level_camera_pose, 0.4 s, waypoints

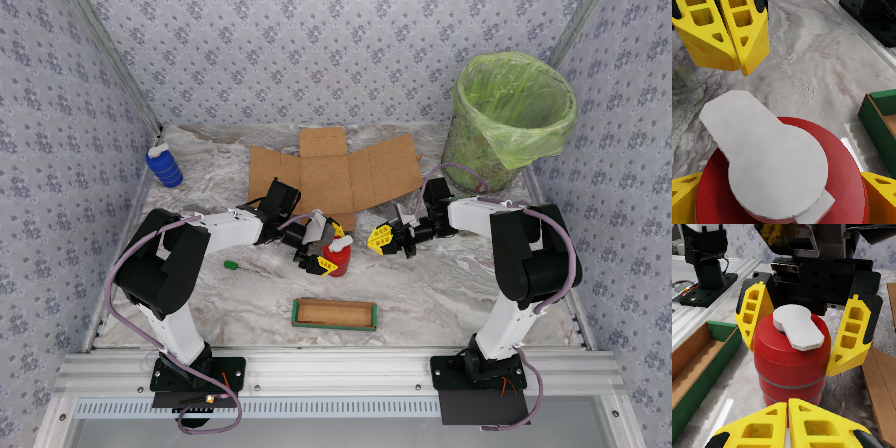R 81 741 380, -96 21 -17, -17 1 99, 0. L -4 767 368, 89 41 -20, -23 2 -97, 70. Camera 853, -1 87 50, 100 1 0
R520685345404521483483501599000 L499692342589541480477502403070

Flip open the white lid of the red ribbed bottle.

L499692339589539475474498404060
